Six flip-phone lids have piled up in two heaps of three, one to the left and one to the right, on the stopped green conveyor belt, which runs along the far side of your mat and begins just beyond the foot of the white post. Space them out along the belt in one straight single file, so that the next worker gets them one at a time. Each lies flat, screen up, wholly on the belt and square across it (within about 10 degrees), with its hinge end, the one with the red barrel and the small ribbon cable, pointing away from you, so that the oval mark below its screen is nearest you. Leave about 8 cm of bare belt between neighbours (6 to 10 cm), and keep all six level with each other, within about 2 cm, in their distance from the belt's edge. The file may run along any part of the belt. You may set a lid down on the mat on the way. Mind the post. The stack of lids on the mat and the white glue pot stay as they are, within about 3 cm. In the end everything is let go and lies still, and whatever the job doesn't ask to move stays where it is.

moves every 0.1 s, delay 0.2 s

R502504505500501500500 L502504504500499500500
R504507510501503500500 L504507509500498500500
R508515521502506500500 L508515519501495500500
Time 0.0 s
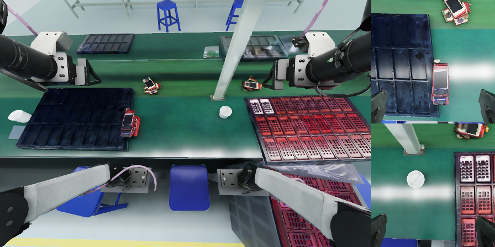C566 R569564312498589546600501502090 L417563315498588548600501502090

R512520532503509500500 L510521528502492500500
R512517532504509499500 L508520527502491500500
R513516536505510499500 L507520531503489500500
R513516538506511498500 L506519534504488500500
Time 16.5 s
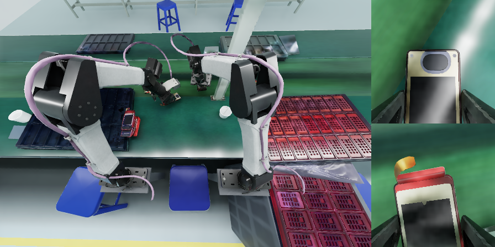C566 R521626378519585550597490479059 L477630351543587524552499414054

R500502525500494501490 L516499494502511496490
R501507521501495501490 L516502494501510495490
R501508517500496501490 L515502495501509495490
R499506517501496501490 L514502496501508495490
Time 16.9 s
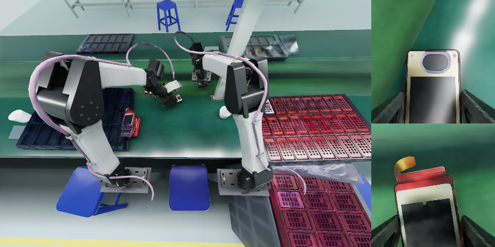C566 R523629386517585550598490483059 L479631349544587521544499410054

R499506516502497502490 L514503496501508495490
R500505511502498501490 L514503498502507495490
R499504511502498502490 L513502498502506495490
R497501512503498502490 L513501499502506495490
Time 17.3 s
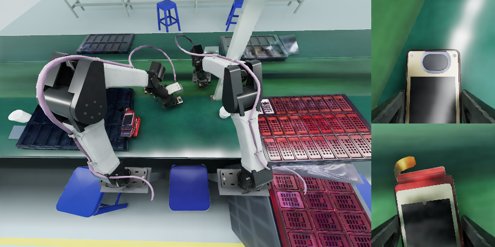C566 R523634388517586549598489485059 L480634348545587518540498408054

R497500513504498502490 L512501498502505495490
R497499512504498502490 L511502498501504495490
R497499512505499503490 L511502497501504495490
R498499511504499503490 L510503497501504495490
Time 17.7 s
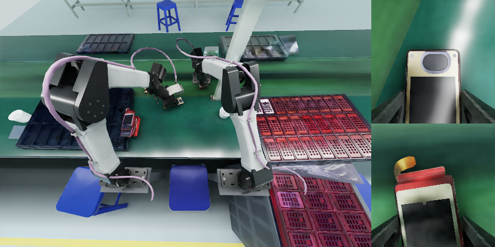C566 R524637388517586547598488486059 L480635348545587518538499408054

R498500510504499503490 L510503496501504495490
R499501508503499502490 L510501495500504495490
R499501508503499502490 L509500495500504495490
R499502506 L509500495500504495490
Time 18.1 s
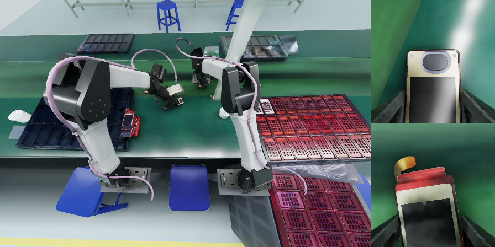C566 R523637389516586549598489486059 L481636348546587519538500408054

R499502506 L509500495500503496490
R500502505 L508500495500503496490
R499501505 L507500495500503496490
R499500505 L505499496499502497490
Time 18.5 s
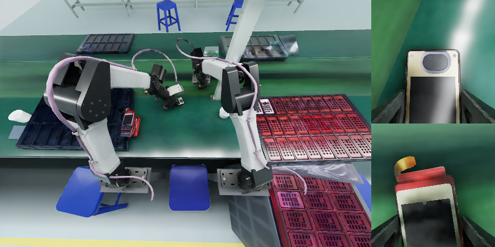C566 R523637390516585550598490486059 L481637348547586519537500407054

R500501503 L503499498
hold
hold
hold
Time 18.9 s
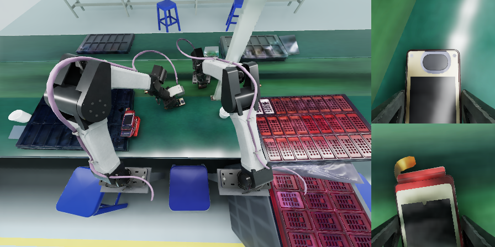C566 R523637391515585551599491486059 L483637347550585517535498406054

hold
hold
R500499500499500500518 L500500500500500501518
R500499500499500500518 L500499501500500501518
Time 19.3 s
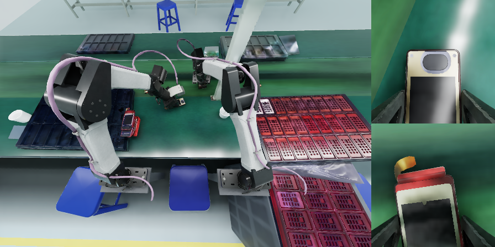C566 R523637391514585551599491487059 L483637347550585517535498406054

R500499500500500500514 L500499501501500501514
R500498500
R500497500 L499499502
R500497500 L499499502
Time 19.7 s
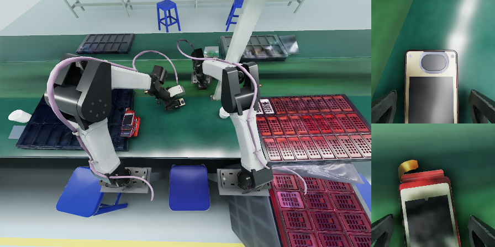C566 R523638391514585551599491487075 L483637347550585516535497406070

R500497500 L499493502
R500497500 L499488502
R500497500 L499473503501497500500
R500497500 L499458504501495500500
R500498500 L499456505502494499500
R500492500 L493457509503487499500
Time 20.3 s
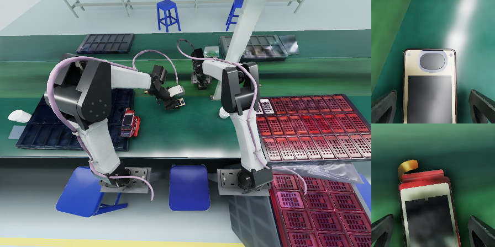C566 R523638391514585551599491487075 L483636346549586515535496406070

R500486500 L485465512502480499500
R499471500 L479475514501475500500
R498456501500501500500 L475481515501473500500
R498452503 L477486513501476499500
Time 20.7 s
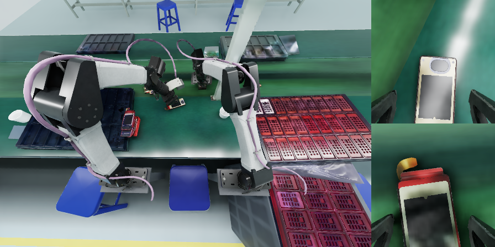C566 R523638390515586550599491487075 L482626349548585521544498410070

R486456496502502501500 L476488514502477499500
R476469484499503500500 L477487516503478499500
R468472476498504500500 L477486517504478499500
R470472483501503501500 L482485515504482499500
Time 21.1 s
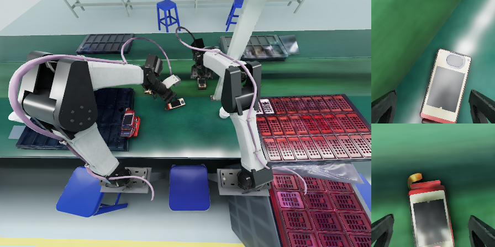C566 R522628392515585550599491486075 L477625351542586529561497420070

R477477475502504501500 L481485514504482499500
R489481466501506501500 L480486515504481499500
R494477459502507501500 L477486516505479499500
R494471477506507502500 L480486514505482499500
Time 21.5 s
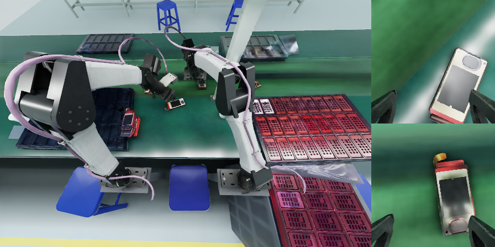C566 R512627383515588546599490488075 L474625354537586534572497430070

R495470479509506503500 L480486514505482499500
R498475475508506503500 L480485515505481498500
R504481462505506502500 L477485516505479498500
R501479475506505502500 L479485514505482499500
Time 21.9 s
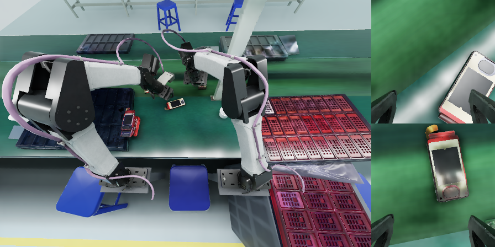C566 R513624372517588544598490483075 L470625356531587539581498441070

R501478476508505503500 L479485514505482499500
R503480474508506503500 L479485514505481499500
R508484463506506502500 L477485516505479499500
R505483474506505502500 L479485515505482499500
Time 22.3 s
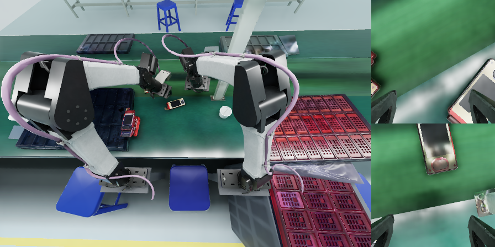C566 R516622358518589542597490480075 L466625359524586544589498454070

R505482475506505502500 L478485516506482499505
R506483473506506502500 L478485518506481499505
R511486463505506502500 L477485519506479500500
R508486471505505502500 L480485518506482500500
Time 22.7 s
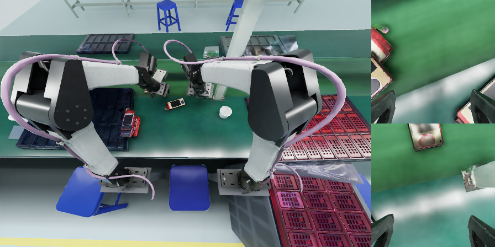C566 R518620349518589542597491477075 L462625361518587547594499466074

R512486474505505502500 L479486519506481500500
R517487475505506502500 L477489518505480500500
R524490468503506501500 L475491519504478500500
R519490476504505501500 L478493516504481500500
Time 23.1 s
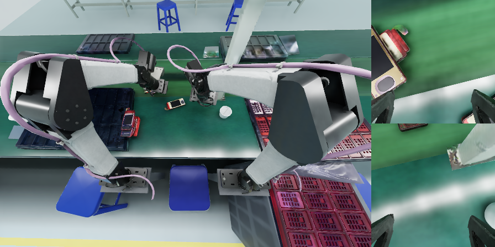C566 R522619338518589542596492474075 L459623363512586551598499479075

R523489483504505501500 L477496514503481500500
R530492485503506501500 L476498512502481500500
R540494483502506501500 L474497514502479500500
R531493487502505501500 L477496512502482501500
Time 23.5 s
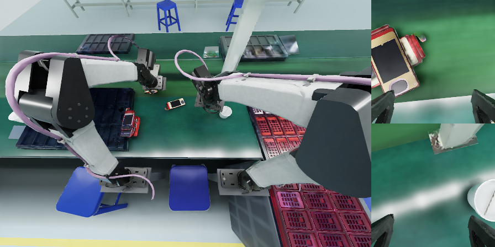C566 R530617329519589542595493470075 L455622367504584554600499494075

R529493493502502501500 L478496511502483501500
R531495497502501502500 L478497510502483501500
R539498495501501501500 L477497511502482501500
R531497497 L478498508502484501500
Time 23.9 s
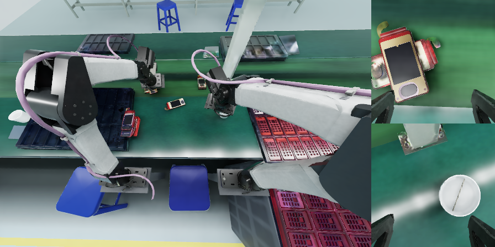C566 R541616326521589541593494465075 L451621370497584554600499506075

R528496503502499501500 L479497508501485501500
R529496508502499502500 L480497507501486501500
R537498509501500502500 L480497509502486501500
R528497507 L481498506502487501500
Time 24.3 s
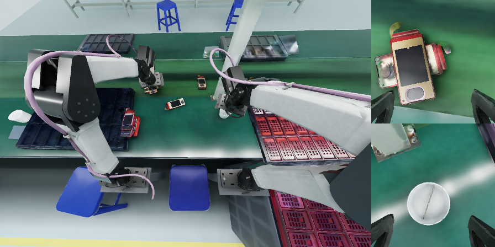C566 R553616325522589539592494461075 L449621372492584553599499516075

R524497512502498501500 L482498505501488502500
R524498519502498501500 L483498505501489502500
R531499525501499502500 L483497506502490502500
R525498524 L484497504502491501500
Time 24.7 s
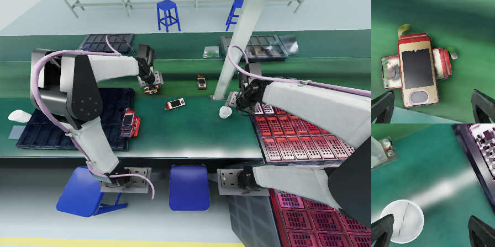C566 R564617327522590538591495458075 L447621373488584553597499523075

R520497529502498501500 L484498504502491501500
R518497533503498501500 L485498505502491502500
R522498540503500501500 L485497505502491502500
R520498532 L486497505502492502500
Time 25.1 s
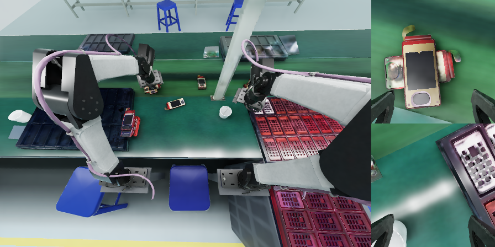C566 R574618335522591536590496456075 L445621373486584552596499527075

R518498533502500501500 L486497504501493502500
R516498535502500501500 L487497503501494502500
R519499542501501502500 L488498503501495502500
R514501530 L488498503502495501500
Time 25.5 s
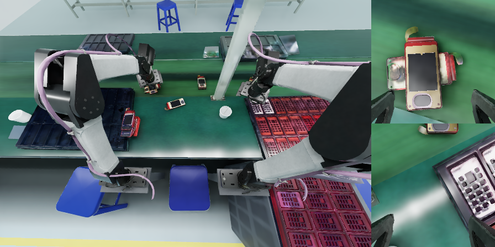C566 R581618346522590537589497454075 L445621374484584552596500529075

R514502528499501502500 L488498503502495501500
R514503528 L489498503502495501500
R519503536499502502500 L493498502502497501500
R514504525 L498498502
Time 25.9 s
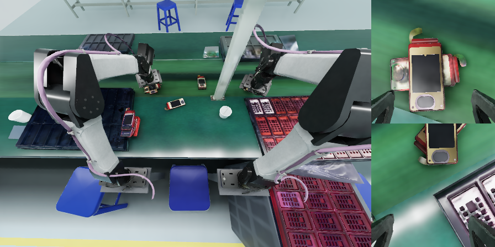C566 R586618357522590537588498452075 L442621374482584552595500532075

R514505523498501502500 L500499502
R513505523497501502500
R514504527
R513506524498501501500
